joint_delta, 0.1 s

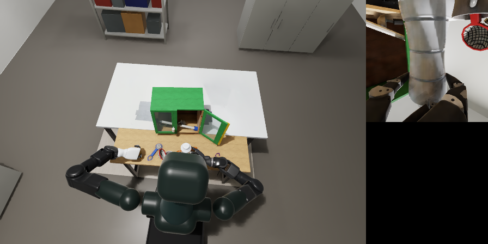R joints -31 -45 44 -29 -134 -7 -30, 337 -26 181, 69 72 -3, -72 69 1, 55, tips 22 57 204, 18 131 202, 3 69 135, -20 76 137, -43 84 138. L joints -32 76 -59 -3 103 -18 45, 337 317 26, 44 -12 -89, -22 -98 3, 50, tips 5 79 186, 9 148 181, 20 97 133, 42 104 129, 65 111 125. Camera -82 -16 1277, 49 2 -87, 9 -100 2

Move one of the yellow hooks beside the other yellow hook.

R479487475451528441574456t500500500i500500500 L427489421526503494520497t500499500i500500500
